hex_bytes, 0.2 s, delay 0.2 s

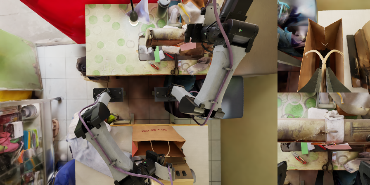R 263 517 266, -2 88 47, 100 2 1, 90. L 117 549 -319, 71 70 1, 1 2 -100, 4. Camera 881, 0 100 -1, 100 0 0

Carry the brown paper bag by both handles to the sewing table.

80080080080080080000080172072C8137D77C9FFF
